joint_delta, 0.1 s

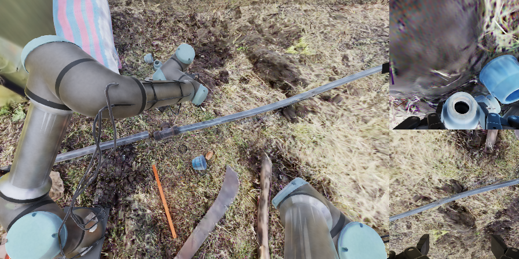R joints 45 -127 111 -96 -70 -42, 376 -457 528, 50 0 -87, -2 100 -1, 87. L joints 53 -37 81 -137 -66 -82, 734 149 22, 29 30 -91, -71 70 0, 52. Camera 53 3 872, 42 2 -91, 3 -100 0

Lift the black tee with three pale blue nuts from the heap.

R500500500500500500501 L501500494503497501459
